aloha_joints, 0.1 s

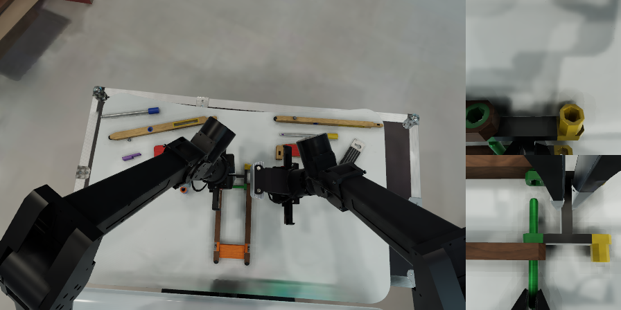R joints 22 119 61 -15 -32 -65, 320 -68 18, -2 58 -81, 100 4 0, 6. L joints -34 127 78 -26 15 -126, 343 13 17, 1 -38 -93, 100 2 0, 7. Camera 226 3 759, 22 1 -98, 7 -100 0
[-0.587, 2.215, 1.369, -0.455, 0.270, -2.202, 0.08, 0.393, 2.085, 1.070, -0.255, -0.558, -1.134, 0.07]

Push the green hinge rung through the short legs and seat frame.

[-0.587, 2.215, 1.369, -0.455, 0.270, -2.202, 0.00, 0.409, 2.089, 1.080, -0.253, -0.555, -1.116, 0.00]
